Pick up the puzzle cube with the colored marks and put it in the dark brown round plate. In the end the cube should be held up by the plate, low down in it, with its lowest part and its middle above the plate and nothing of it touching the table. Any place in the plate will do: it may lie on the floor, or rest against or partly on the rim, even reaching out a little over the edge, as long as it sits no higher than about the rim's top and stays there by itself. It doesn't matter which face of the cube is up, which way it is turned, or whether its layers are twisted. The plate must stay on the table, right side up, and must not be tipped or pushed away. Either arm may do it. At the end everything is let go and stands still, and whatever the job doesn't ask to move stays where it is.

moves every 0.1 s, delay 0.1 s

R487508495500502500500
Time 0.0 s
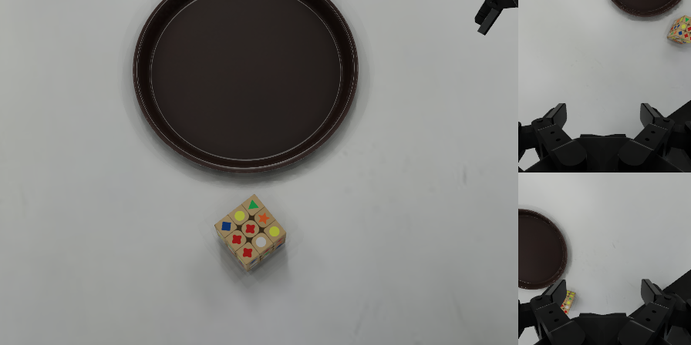C574 R550617307499600501585501448085 L427617286499600502586502449085

R474517490500504500500
R454531482500508500500
R444539478500509500500
R437546475499511500500
R438547475499510500500
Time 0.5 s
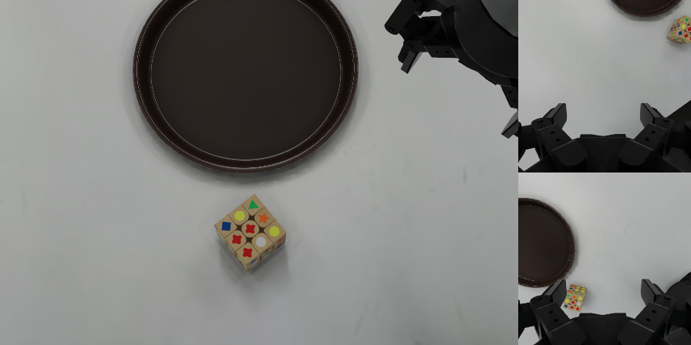C574 R534628301499600501580502440085 L427617286499600502586502449085

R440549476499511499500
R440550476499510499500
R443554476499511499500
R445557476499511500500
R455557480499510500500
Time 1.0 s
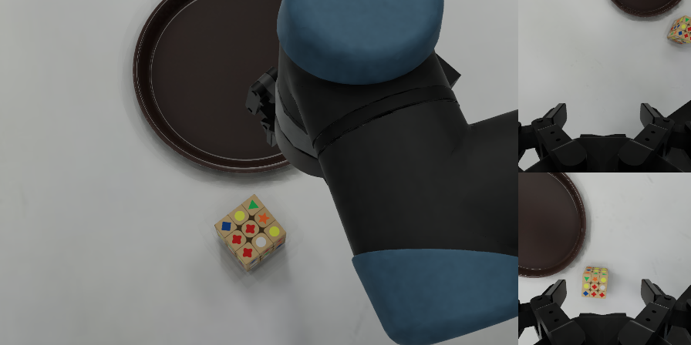C574 R507649291500600501569501427085 L427617286499600502586502449085

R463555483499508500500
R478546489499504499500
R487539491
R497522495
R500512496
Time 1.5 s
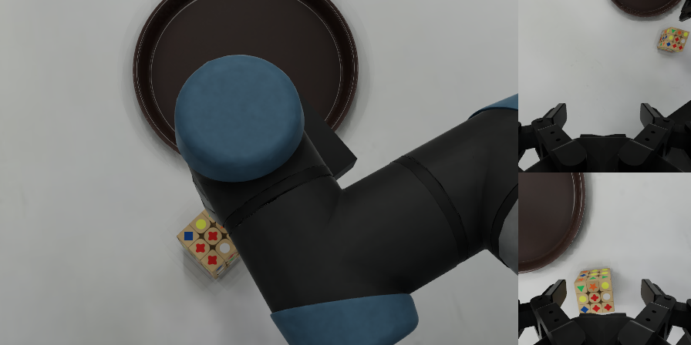C574 R493669287500600501562501421085 L427617286499600502586502449085

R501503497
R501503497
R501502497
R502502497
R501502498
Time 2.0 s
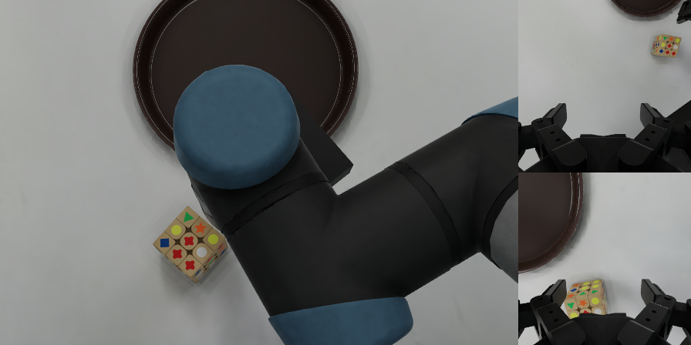C574 R493671286500600501562501422085 L427617286499600502586502449085

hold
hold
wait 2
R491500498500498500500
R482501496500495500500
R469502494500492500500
